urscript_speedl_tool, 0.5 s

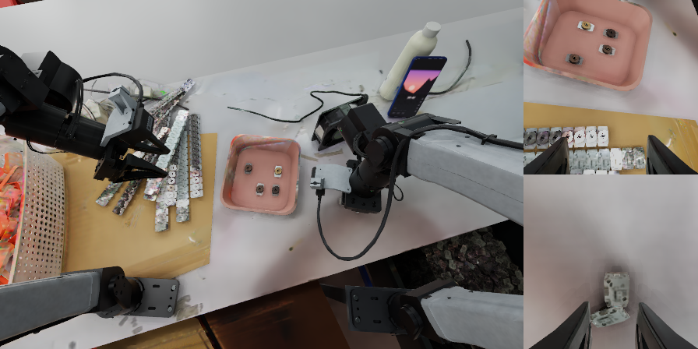R 192 516 157, 2 100 -3, 19 2 98, 30. L -192 380 190, 71 71 -1, 13 -13 -98, 49. Camera 554, -2 92 39, 100 2 0

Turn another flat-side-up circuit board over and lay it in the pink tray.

speedl(in_tool([0.000, 0.000, -0.001, 0.00, 0.00, 0.00]), a=5) # right
rq_move(177) # right
speedl(in_tool([0.000, 0.000, 0.000, 0.00, 0.00, 0.00]), a=5) # left
rq_move(124) # left
